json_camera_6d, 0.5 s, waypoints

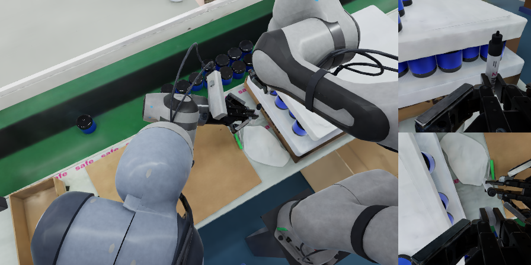R 192 -122 776, 3 41 91, -98 18 -5, 14. L 171 -57 887, 93 3 36, 12 91 -40, 13. Camera 970, 0 -40 -92
{"right": {"position": [0.192, -0.122, 0.776], "rotation": [0.183, 0.896, -0.405, -0.983, 0.178, -0.050], "gripper": 0.014}, "left": {"position": [0.171, -0.057, 0.887], "rotation": [0.342, -0.414, -0.844, 0.121, 0.910, -0.397], "gripper": 0.013}}

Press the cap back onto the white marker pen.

{"right": {"position": [0.179, -0.105, 0.774], "rotation": [0.150, 0.907, -0.394, -0.989, 0.138, -0.058], "gripper": 0.000}, "left": {"position": [0.172, -0.057, 0.887], "rotation": [0.344, -0.412, -0.844, 0.122, 0.911, -0.394], "gripper": 0.000}}
